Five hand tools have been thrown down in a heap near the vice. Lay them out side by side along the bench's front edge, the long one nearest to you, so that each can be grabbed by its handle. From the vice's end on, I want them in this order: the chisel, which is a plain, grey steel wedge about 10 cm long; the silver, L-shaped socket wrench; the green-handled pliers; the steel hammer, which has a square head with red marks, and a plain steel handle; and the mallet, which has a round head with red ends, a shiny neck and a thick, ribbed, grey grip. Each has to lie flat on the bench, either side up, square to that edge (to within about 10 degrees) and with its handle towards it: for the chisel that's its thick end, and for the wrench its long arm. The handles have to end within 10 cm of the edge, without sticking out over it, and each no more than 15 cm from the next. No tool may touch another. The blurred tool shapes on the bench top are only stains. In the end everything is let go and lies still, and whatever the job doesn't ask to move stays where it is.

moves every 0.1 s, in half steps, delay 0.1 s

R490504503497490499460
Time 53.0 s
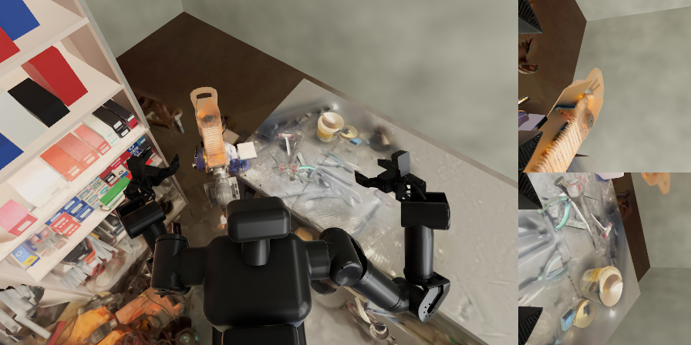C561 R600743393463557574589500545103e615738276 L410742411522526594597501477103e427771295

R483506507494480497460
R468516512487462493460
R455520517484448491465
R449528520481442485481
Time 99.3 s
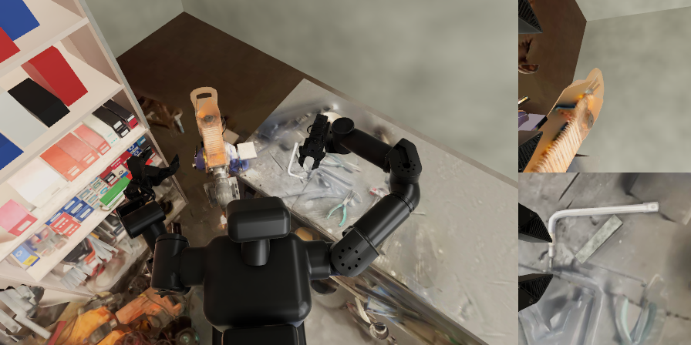C561 R549776414500600500596500471037e603691352 L410742411522526594597501477103e427771295

R441520551500490500500e435542548
R460528530
R483516511
R495504503
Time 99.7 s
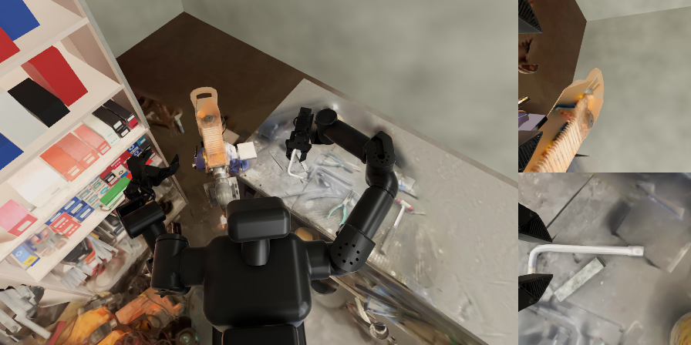C561 R541780422500600500597500475037e592695360 L410742411522526594597501477103e427771295

hold
hold
R493514504
R485528506
R488546502
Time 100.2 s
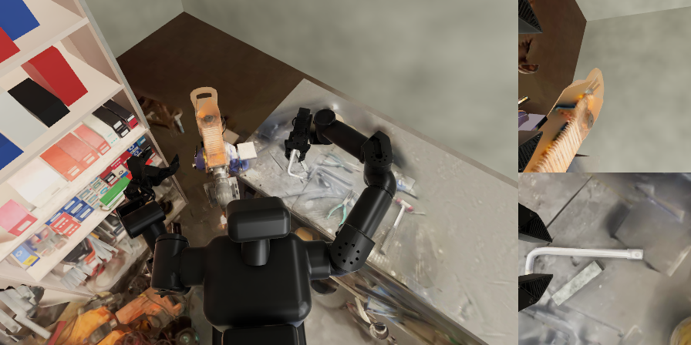C561 R540781423500600500597500475037e591696361 L410742411522526594597501477103e427771295

R497558499e492544502
R503554496e497548499
R496546493
R496532497
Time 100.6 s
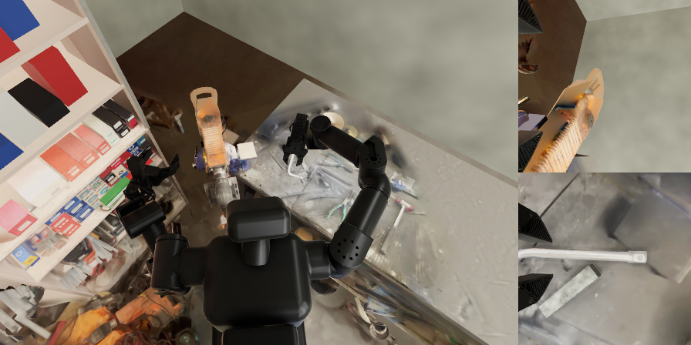C561 R539791423500600500597500475037e589703361 L410742411522526594597501477103e427771295

R497522499
R500510500500500500463
R501504497500500500463e501512497
R502502499500500500472e501510497
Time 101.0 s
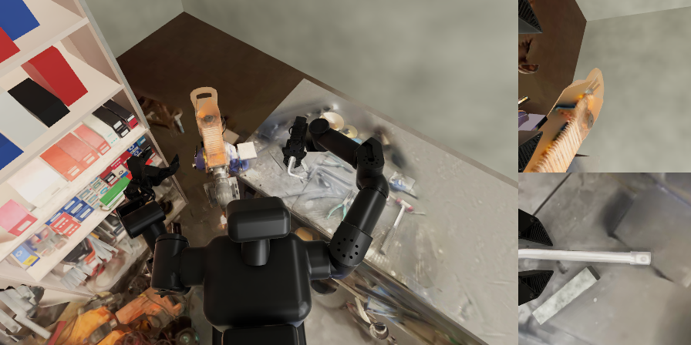C561 R539795423500600500597500475020e588705361 L410742411522526594597501477103e427771295

R498502496498500501489
R499502498497500499489
R499502498499500498489
R499492498
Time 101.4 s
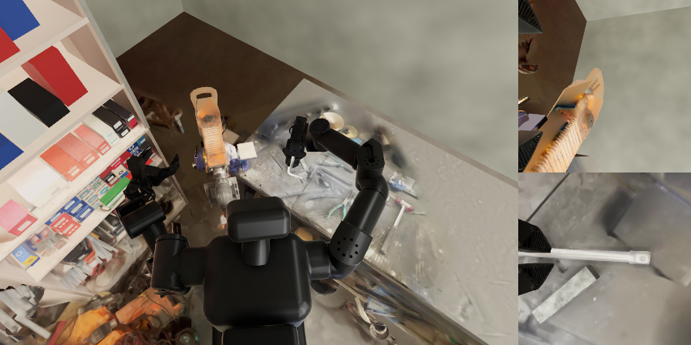C561 R539795423500600500597500475012e589706361 L410742411522526594597501477103e427771295

R499482498
R502460499
R502442504
R505446502e519490490
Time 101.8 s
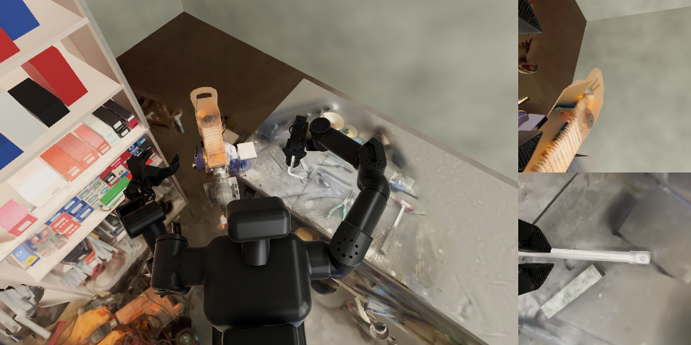C561 R539791421501600499597499475012e590704361 L410742411522526594597501477103e427771295

R512458496e525496487
R508480494
R502492499
R498496501
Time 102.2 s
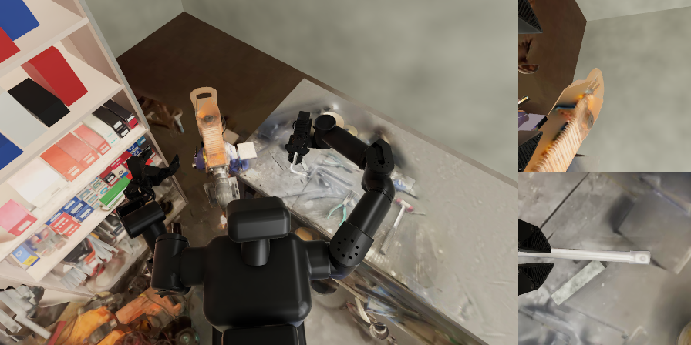C561 R541784421501600500597499475012e594703359 L410742411522526594597501477103e427771295

R498496501
R498496501
R498496501
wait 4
R511490492501494502490
R525480482501488502490
R535482477500464500490
R536486474500440500490
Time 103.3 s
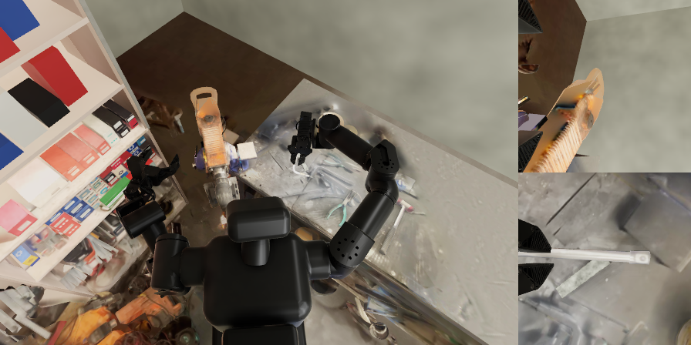C561 R544782418500600500599500484012e595702358 L410742411522526594597501477103e427771295

R538492478500434500490
R534494480500432500490
R530494480501432502490
R526494477501432502490
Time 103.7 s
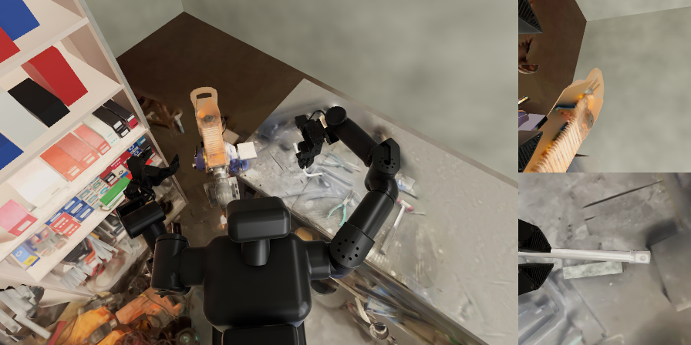C561 R553780412501600501591499540012e595699358 L410742411522526594597501477103e427771295

R521498475499432503490
R527490474500422500490e534436478
R540490470499410498490e549426460
R547488464498396496490e562420447
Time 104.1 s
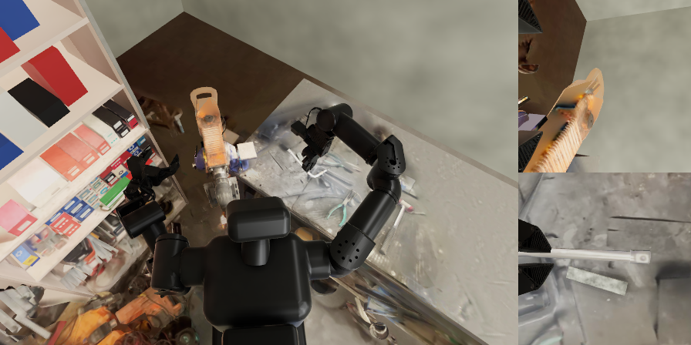C561 R556782410499600502574500567012e598694356 L410742411522526594597501477103e427771295

R549486456496384497490e571420433
R551486442494372497490e578430420
R552490423489366492490e580446412
R556496409487368489490e578468409
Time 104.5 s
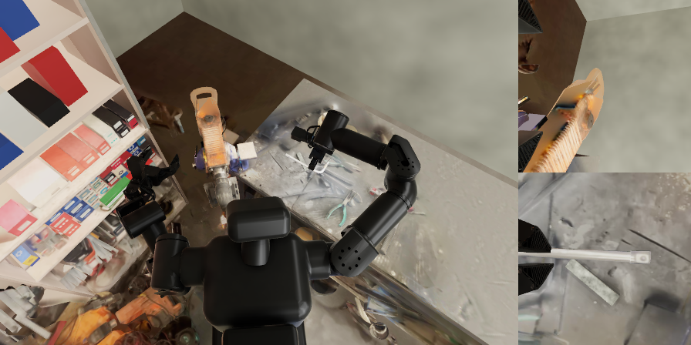C561 R560780412496600507540495591012e605687349 L410742411522526594597501477103e427771295

R558506408487378489490e573490412
R557512420490392489490e563508422
R550516444494414494490e545518440
R539516466497432499490
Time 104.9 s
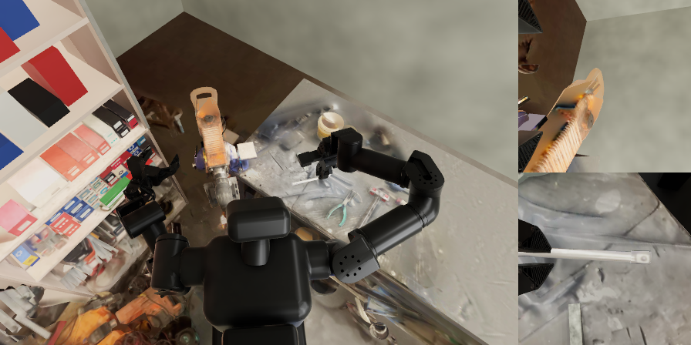C561 R568781399499600500464499593012e617685336 L410742411522526594597501477103e427771295

R534516480500442500490
R532518483499448498490
R526522484499456498490
R523528488500462500490
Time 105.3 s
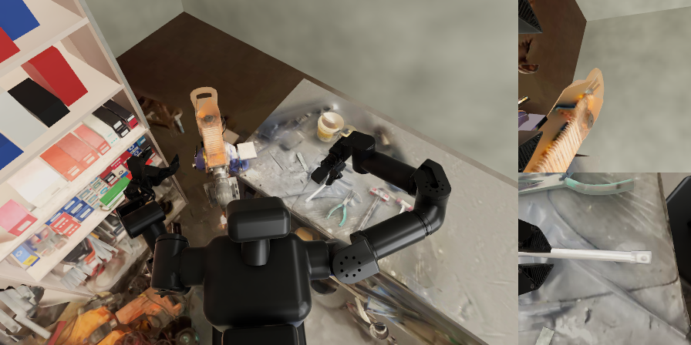C561 R573784395499600500427499568012e620688331 L410742411522526594597501477103e427771295

R519540488497476499490
R513548491497488499490e497522511
R505542493497494499490e497522508
R502532495
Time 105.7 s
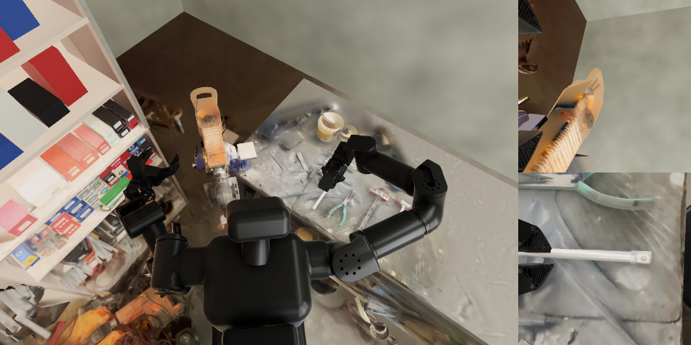C561 R576791393499600500417499555012e620690332 L410742411522526594597501477103e427771295

R504518498499500498520
R504508500499500498520
R503504501500500500517
R502504499500500500508
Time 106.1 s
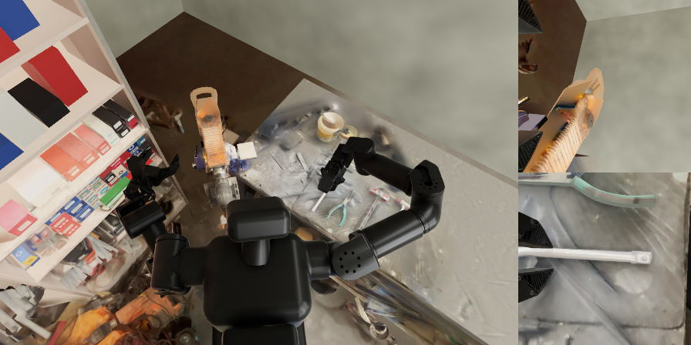C561 R576793393499600500416500555026e619691332 L410742411522526594597501477103e427771295

R503504496
R504504495
R504504498
R504504498
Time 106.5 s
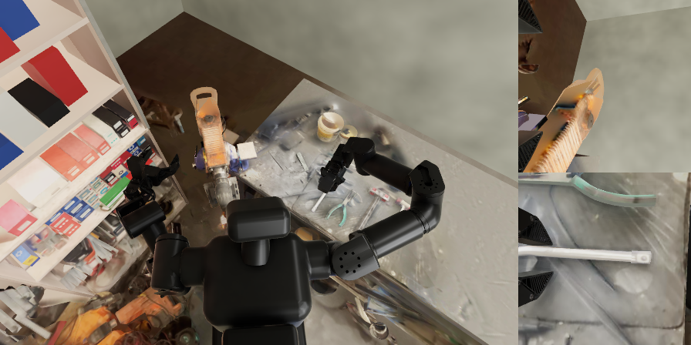C561 R576794393499600500416499555030e620691332 L410742411522526594597501477103e427771295

R504504498
R504504498
R504504498
R504504498
R504502498
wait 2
R502482499
R502462499
R491442514500518500500
R484432525501538502500
R477446533503552501515
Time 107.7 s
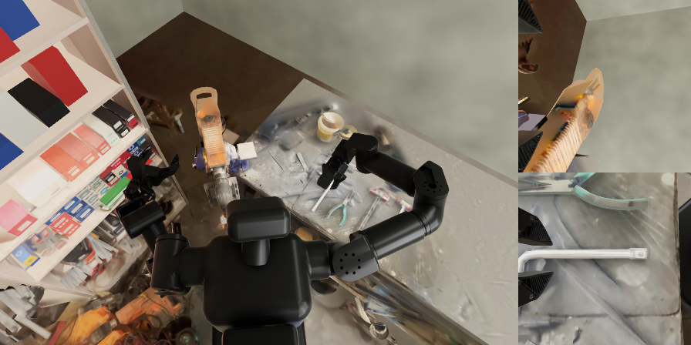C561 R576786394500600498422501563030e620690331 L410742411522526594597501477103e427771295

R476462535503562501515
R472476533500562500511e489502522
R472480533500562500500e482504530
R468490528500562500500
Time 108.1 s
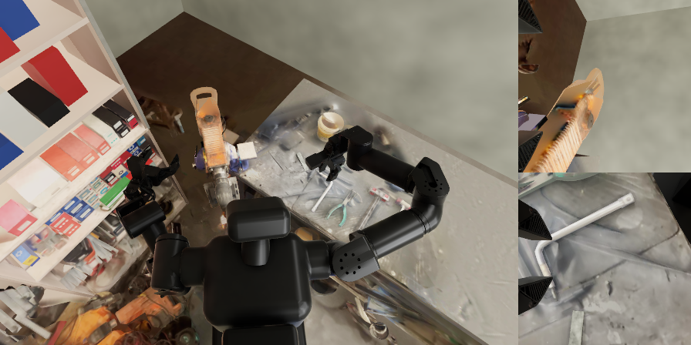C561 R571778402499600499465500594044e618688335 L410742411522526594597501477103e427771295

R469492532500562500500
R469492532500562500500
R473494535500564500500
R471494536500564500500e454524554
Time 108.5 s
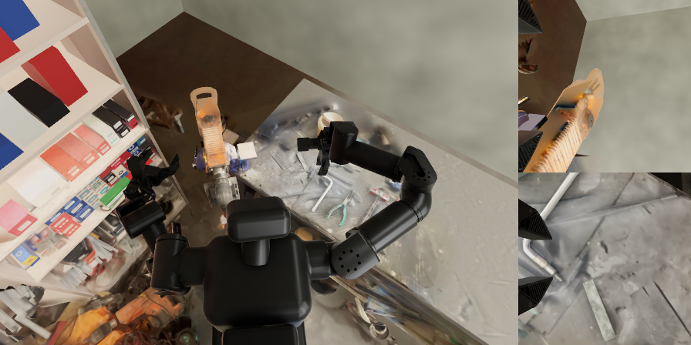C561 R566777408498600500507500600044e611688343 L410742411522526594597501477103e427771295

R472496537500564500500e449534554
R466500534501564502500
R467500536501564502500
R463500538499564503500
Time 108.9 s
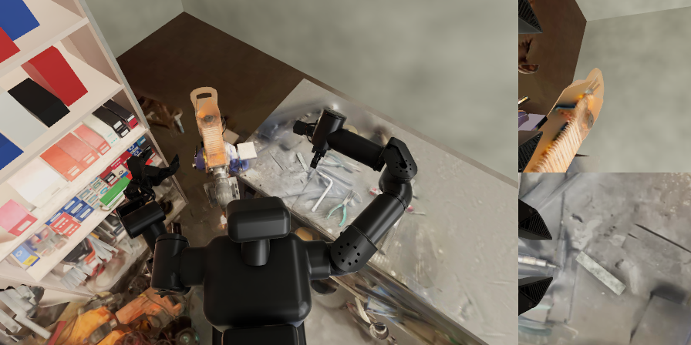C561 R562776415500600501553499585044e601693354 L410742411522526594597501477103e427771295

R464502539499566503500
R474494554502572499500e417468544
R469492562502578499500e412484544
R469500562504562498500e418492537
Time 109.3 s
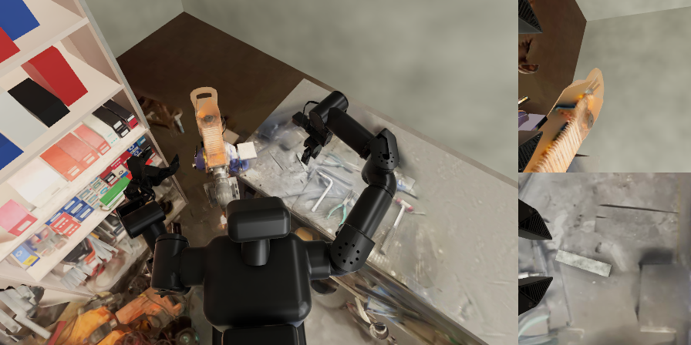C561 R556778420498600500579502561044e589692361 L410742411522526594597501477103e427771295

R474510557504542498500e426496530
R494508535503518496500
R503502510
R504498503
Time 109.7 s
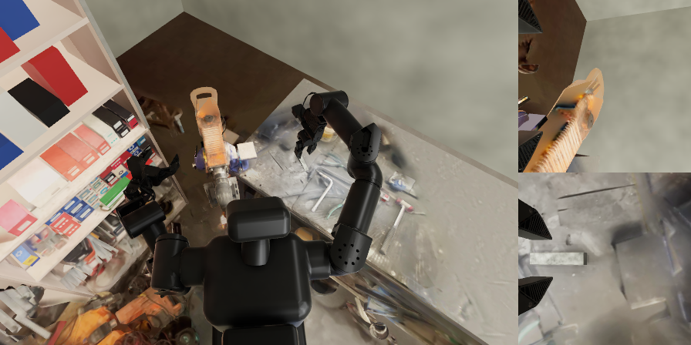C561 R551779428499600502591500541044e579692366 L410742411522526594597501477103e427771295

hold
hold
R497514504
R494530506
R494548501
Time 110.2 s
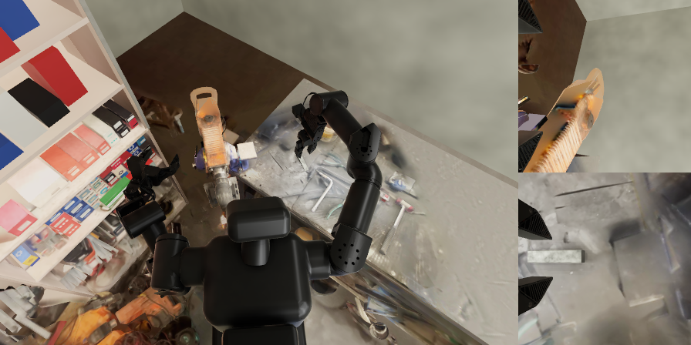C561 R551781429499600503591500541044e578692366 L410742411522526594597501477103e427771295

R497558499
R500554496e490512503
R500546496e490506503
R506530499
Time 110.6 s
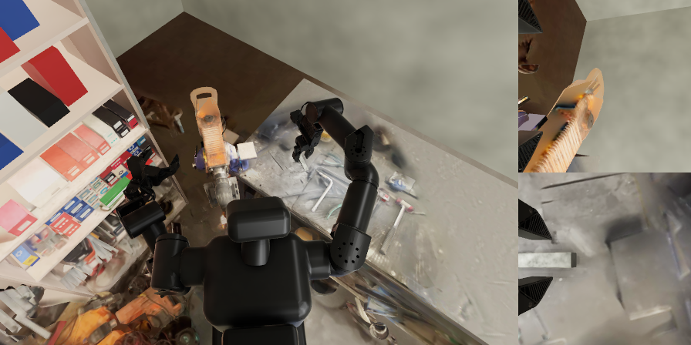C561 R550791429498600502591501541044e577696367 L410742411522526594597501477103e427771295

R502520499
R501512497498500501460
R499506498498500501460
R500502500500500500466
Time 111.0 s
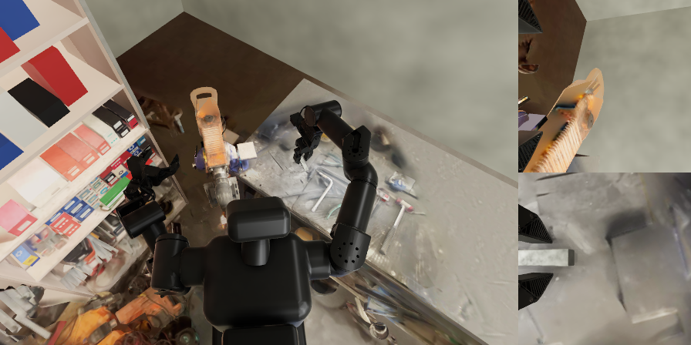C561 R551794429499600502591500541027e576697367 L410742411522526594597501477103e427771295

R502502499500500500483
R501502497500500500482
R499502498499500498482
R499492498
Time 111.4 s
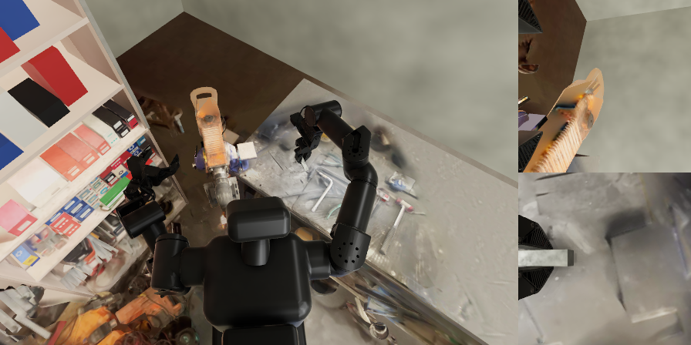C561 R551794429499600502591500541019e576696367 L410742411522526594597501477103e427771295

R499482498
R502460499
R500444500
R498448496
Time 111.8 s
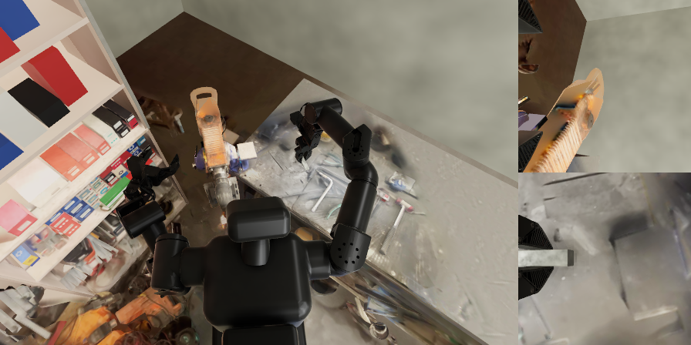C561 R551790428500600501591500541019e576694367 L410742411522526594597501477103e427771295

R496462488e522462491
R499480489e514472493
R512490501
R504498503
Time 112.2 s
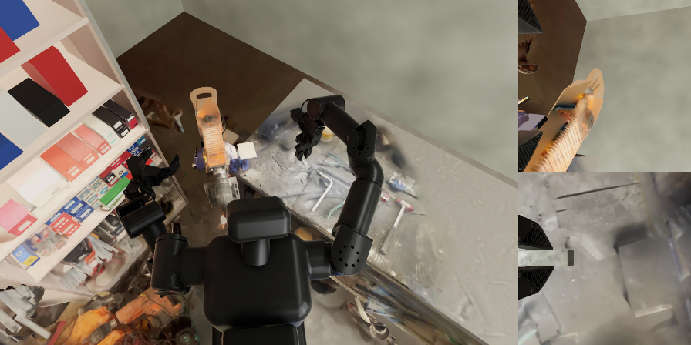C561 R550784426499600501591500541019e579689366 L410742411522526594597501477103e427771295

hold
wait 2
R499490485501496502490
R498480470501490502490
R496478459500468500490
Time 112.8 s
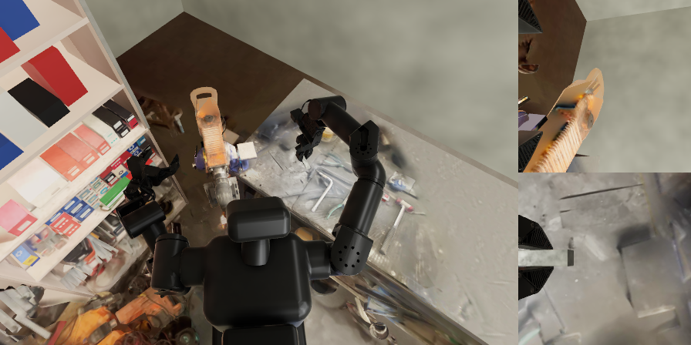C561 R551783424499600502590500543019e581688365 L410742411522526594597501477103e427771295

R491482453500446500490
R485486449499434503490
R487490450499432503490e540466472
R489494449498432501490e537458471
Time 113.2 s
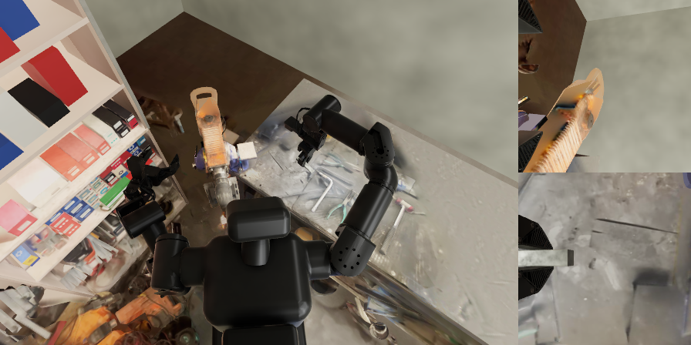C561 R550780415498600501567500574019e589685360 L410742411522526594597501477103e427771295

R501496450501432497490
R499498451499434498490
R499498451499434498490
R501500454500434500490
